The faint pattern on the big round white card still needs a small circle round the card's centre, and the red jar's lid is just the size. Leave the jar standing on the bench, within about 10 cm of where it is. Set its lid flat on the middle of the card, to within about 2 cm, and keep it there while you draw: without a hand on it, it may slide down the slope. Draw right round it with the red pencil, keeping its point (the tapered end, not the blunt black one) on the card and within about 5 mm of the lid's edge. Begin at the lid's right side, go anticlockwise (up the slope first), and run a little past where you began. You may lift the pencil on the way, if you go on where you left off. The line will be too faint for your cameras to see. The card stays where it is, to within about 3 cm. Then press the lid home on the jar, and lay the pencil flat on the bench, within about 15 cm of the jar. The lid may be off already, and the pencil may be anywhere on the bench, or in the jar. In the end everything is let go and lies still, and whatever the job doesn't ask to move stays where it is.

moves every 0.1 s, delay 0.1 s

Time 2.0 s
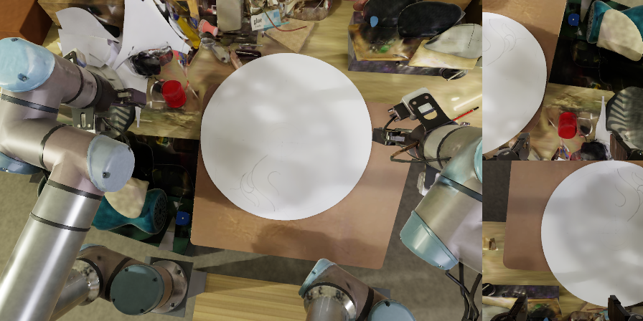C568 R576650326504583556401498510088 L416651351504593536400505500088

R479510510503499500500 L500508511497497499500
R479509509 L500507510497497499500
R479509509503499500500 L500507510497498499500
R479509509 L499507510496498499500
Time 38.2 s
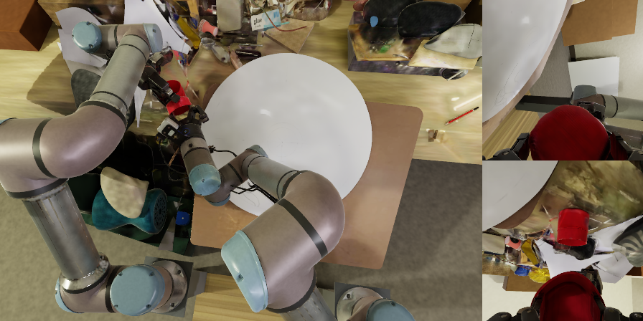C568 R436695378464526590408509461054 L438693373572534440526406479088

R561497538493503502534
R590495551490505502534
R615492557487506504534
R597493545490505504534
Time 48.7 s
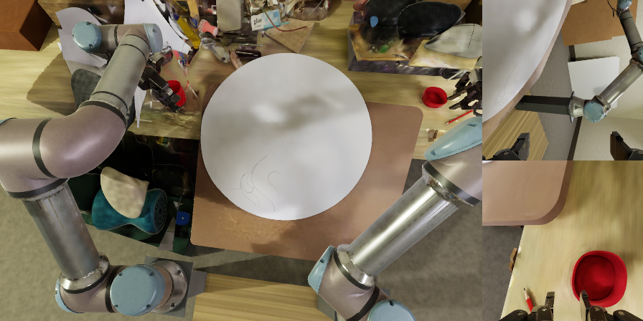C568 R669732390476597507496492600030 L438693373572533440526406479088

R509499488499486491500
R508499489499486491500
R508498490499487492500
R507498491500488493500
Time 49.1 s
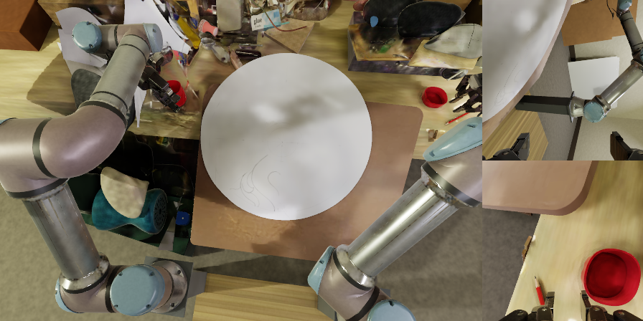C568 R672733387483598504484494598030 L438693373572533440526406479088

R506498491500489493500
R506498492500490494500
R505498493500491494500
R505498494500492495500
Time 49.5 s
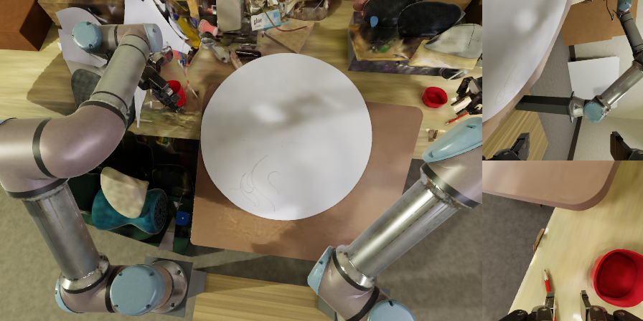C568 R673733385488599502475495597030 L438693373572533440526406479088

R505498494500492495500
R504498495500493496500
R503498496500494496500
R503498496500495497500
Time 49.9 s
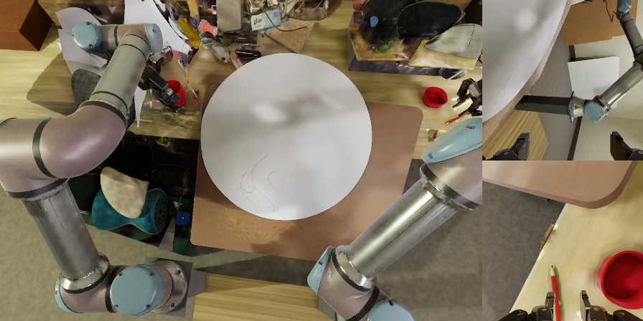C568 R674733383492600501468497595030 L438693373572533440526406479088

R503498497500495497500
R503498497500495497500
R503498497500495497500
R502498497500496497500
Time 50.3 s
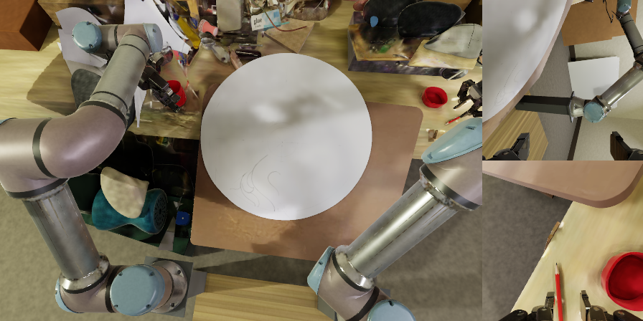C568 R675733382494600500464498593030 L438693373572533440526406479088

R502498497500496497500
R502498497500496497500
R502497497500496497500
R502497497500496497500
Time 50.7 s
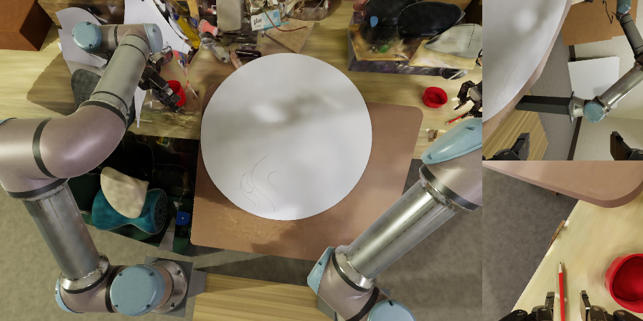C568 R676733382496600500461499592030 L438693373572533440526406479088

R502497497500496497500
R502498497500495497500
R502498498500496498500
R502498498500497498500
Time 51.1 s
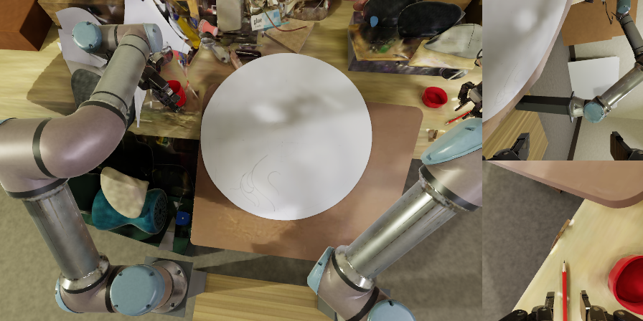C568 R676733381498600499458500591030 L438693373572533440526406479088

R501498499
R501497500
R500497500
R500497501
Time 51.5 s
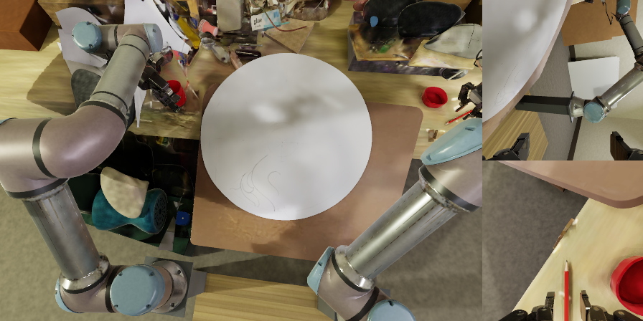C568 R677733380499600499457501590030 L438693373572533440526406479088

R500498500
hold
hold
hold
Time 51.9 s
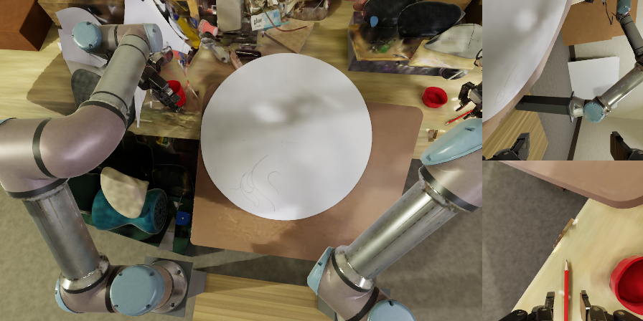C568 R677732380500600499456500590030 L438693373572533440526406479088

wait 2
R500513501
R501537501
R501550501
R500547501
R500535500
R500522500
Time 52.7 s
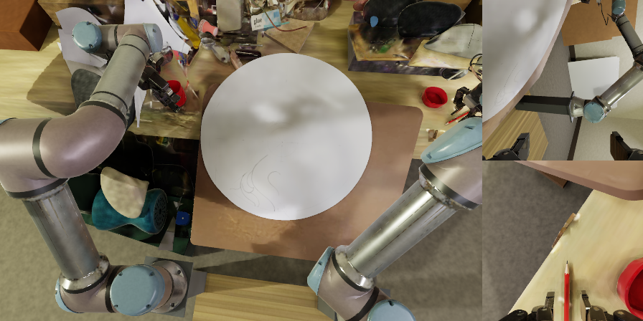C568 R677742381500600500456500590030 L438693373572533440526406479088

R499513500
R499508500
R499505500
R499503500
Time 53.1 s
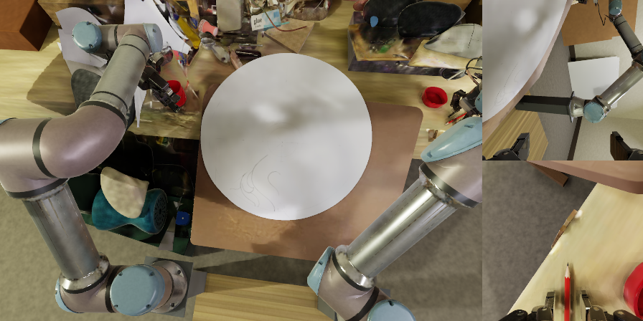C568 R677744381500600500456500590030 L438693373572533440526406479088

R500502499
hold
R500500500500500501470
R500500500500500501470
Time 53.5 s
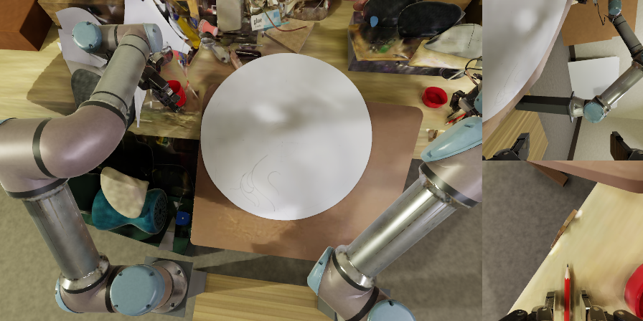C568 R677745381500600500456500590030 L438693373572533440526406479088

R500500500500500501470
hold
R500498498500500500483
R500495497500500500495
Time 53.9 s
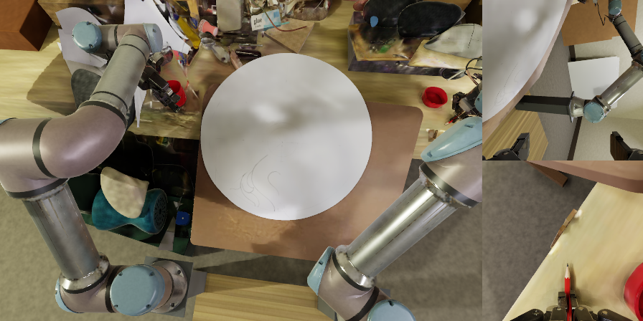C568 R677745381500600500456500590006 L438693373572533440526406479088

R500495497500500500495
R500495497500500500495
R500495498
R501495498
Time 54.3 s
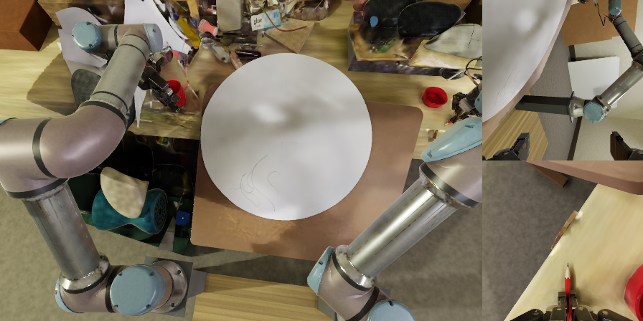C568 R677745380500600499456500590006 L438693373572533440526406479088

R501495499
R501496499
R501497500
hold
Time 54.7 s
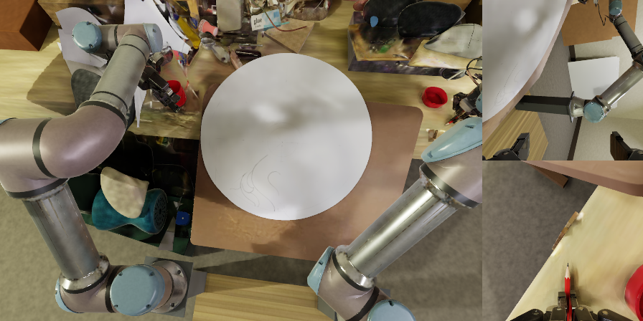C568 R677744380500600500456500590006 L438693373572533440526406479088

hold
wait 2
R500494500
R500488500
R500482500
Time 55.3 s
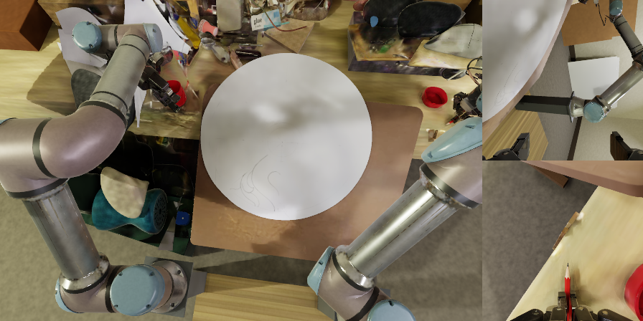C568 R677743380500600500456500590006 L438693373572533440526406479088

R500478501
R500481501
R500486501
R500492501
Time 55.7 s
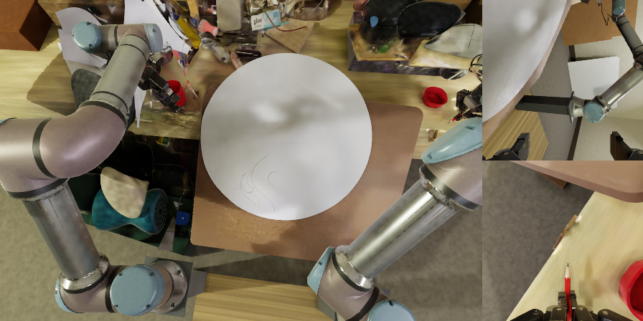C568 R677739380500600500456500590006 L438693373572533440526406479088

R500496501
R500498500
hold
hold
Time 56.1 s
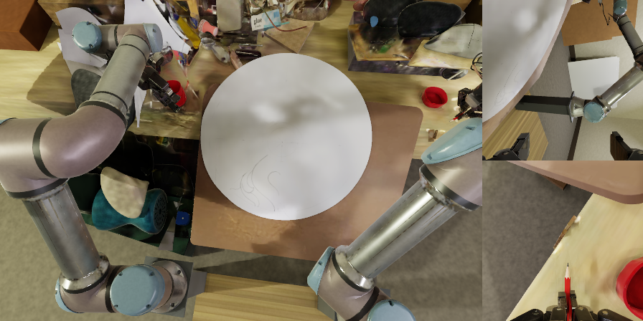C568 R677737380500600500456500590006 L438693373572533440526406479088

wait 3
R497499502500499501495
R490494505501496501495
R478486512502490503495
R463476519504483504495
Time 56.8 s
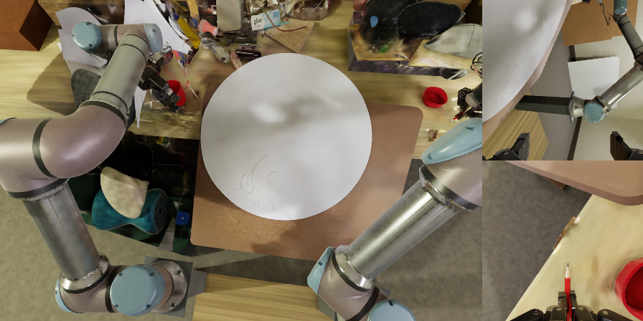C568 R676737380499600500455500589006 L438693373572533440526406479088

R446465526506476506495
R429455531508469507495
R413445534510463508495
R398437535512457509495
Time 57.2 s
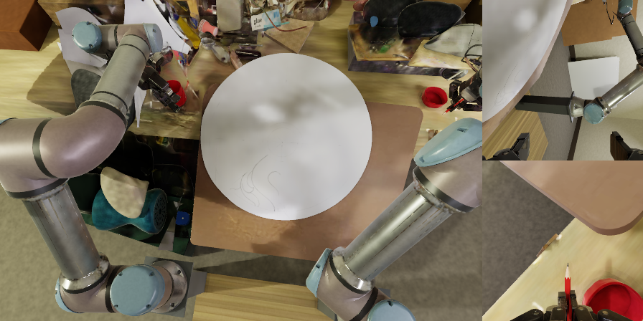C568 R665729386495600504440494580006 L438693373572533440526406479088

R385430534514453509495
R408445525512463507495
R400440522513460508495
R391435518515457508495
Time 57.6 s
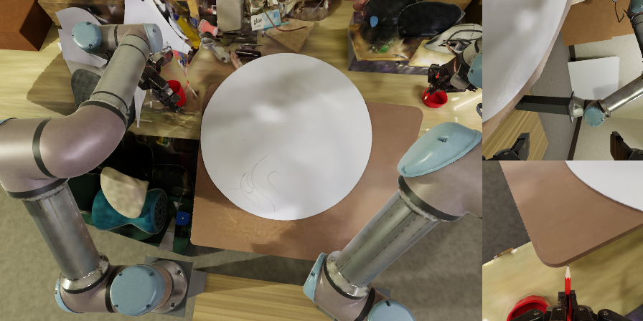C568 R641714395485598511417482553006 L438693373572533440526406479088

R412448513512465506495
R398439510514461507495
R388433505517458508495
R409446503513466506495
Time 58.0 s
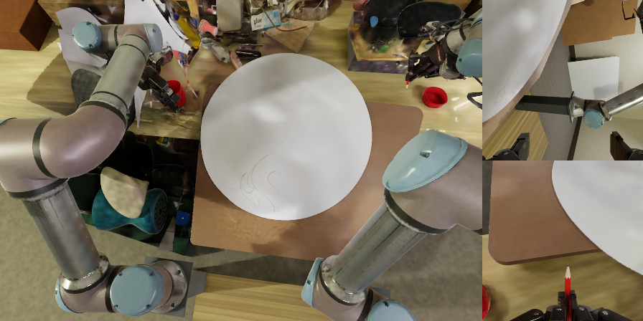C568 R617700399476596515406472522006 L438693373572533440526406479088

R397438498516461507495
R389433492518459507495
R411447492515467506495
R402441487517464507495
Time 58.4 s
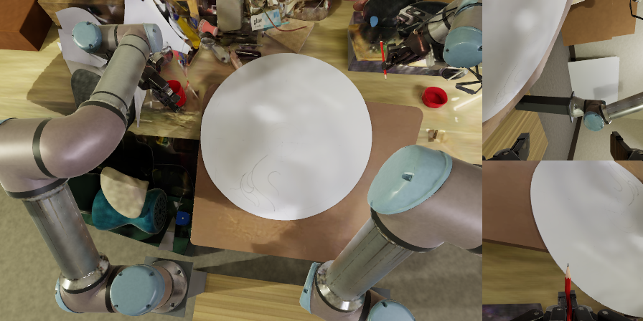C568 R593685399465592518407467488006 L438693373572533440526406479088

R398438481519462507495
R391433475521460507495
R414446479517468506495
R415447475517469506495
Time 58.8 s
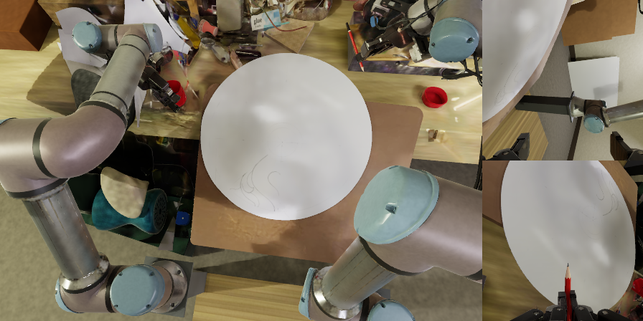C568 R569670396454587519417466455006 L438693373572533440526406479088

R420449473516471506495
R422450471516472506495
R428453471515474506495
R440461474513478505495
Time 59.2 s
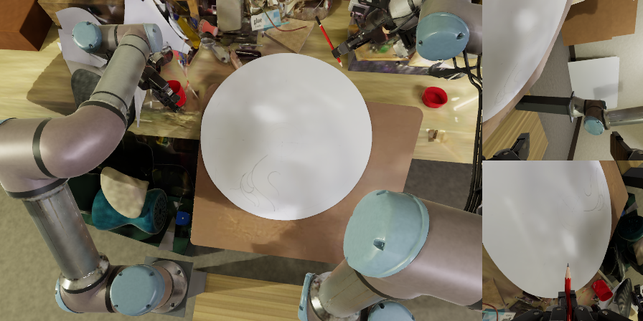C568 R549658390445582519433471432006 L438693373572533440526406479088

R456471480510483504495
R471482487507489502495
R483490492504494501495
R491495496502497501495
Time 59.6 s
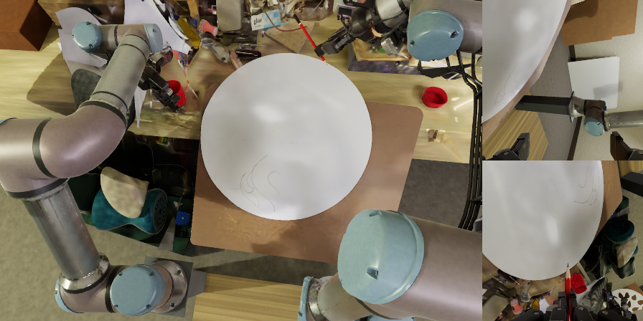C568 R537650385440578517445476420006 L438693373572533440526406479088

R496498498
R498499499
hold
hold
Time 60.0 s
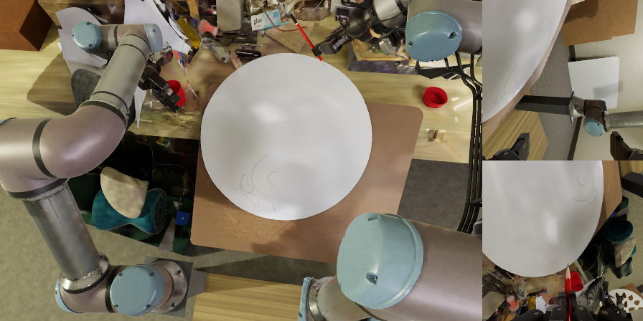C568 R536649384439578517447476419006 L438693373572533440526406479088

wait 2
L504498504504502500500
L516492513513509498500
L535483527528518495500
L558470542544530491500
L584455555560542486500
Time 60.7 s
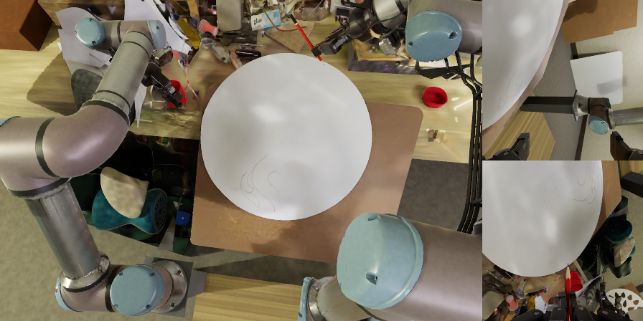C568 R536649384439577517447476419006 L441692376569538439523408468088

L610437564572553482500
L593446551559544485500
L610431550563549483500
L582447534546536487500
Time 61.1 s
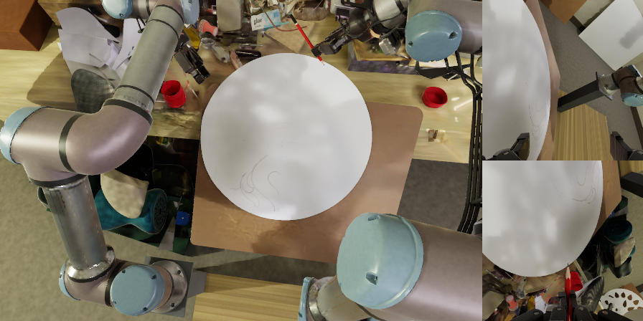C568 R536649384439577517447476419006 L463680389553562442492436424088

L601430533553543484500
L617414528559549482500
L597427521548540485500
L608414514552543484500
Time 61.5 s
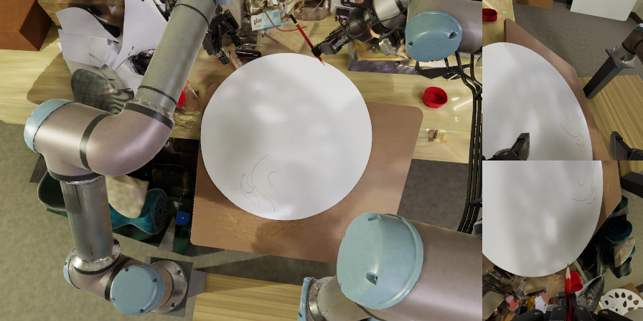C568 R536649384439577517447476419006 L486665398544578456456476413088

L578435507537531489500
L583428502539532488500
L578428497537530489500
L567437495531526490500
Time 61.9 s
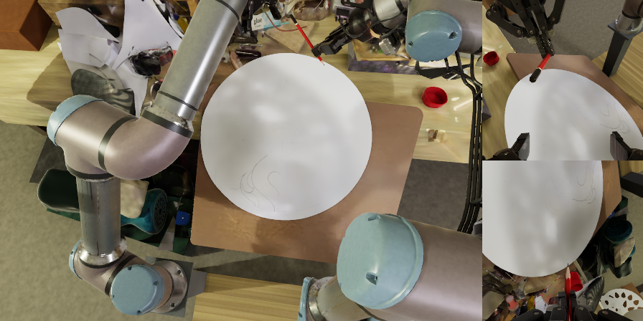C568 R536649384439577517447476419006 L508647400543586473431512429088

L548453495523519493500
L530470496514512495500
L516484498508506498500
L508492499504503499500
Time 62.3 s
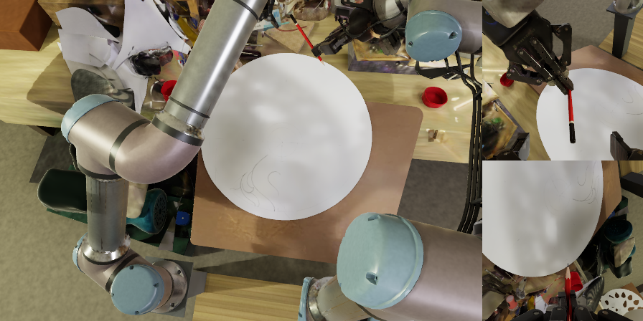C568 R536649384439577517447476419006 L521635399545588484421530446088

L504496500
L502498500
hold
hold
